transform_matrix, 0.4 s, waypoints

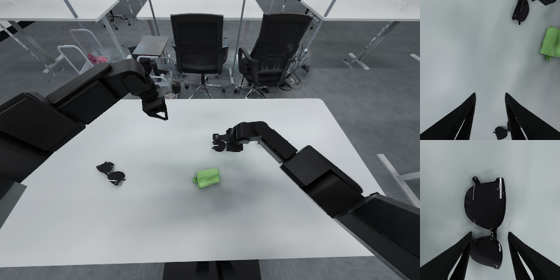R 522 -77 24, 22 19 -96, 98 -2 22, 56. L 557 203 211, 6 -19 -98, -95 -31 0, 44. Base. Camera 219 27 590, 50 -1 -87, 0 -100 1
right matrix: -0.021 0.976 0.215 0.522 0.982 -0.019 0.187 -0.077 0.186 0.215 -0.959 0.024; gripper: 0.056
left matrix: 0.304 -0.951 0.062 0.557 -0.931 -0.310 -0.193 0.203 0.203 0.001 -0.979 0.211; gripper: 0.044
base: 0.000 0.000 0.000

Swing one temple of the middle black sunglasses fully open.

right matrix: -0.021 0.977 0.213 0.522 0.982 -0.020 0.187 -0.075 0.186 0.213 -0.959 0.021; gripper: 0.057
left matrix: 0.305 -0.950 0.063 0.557 -0.931 -0.312 -0.192 0.203 0.202 0.000 -0.979 0.211; gripper: 0.045
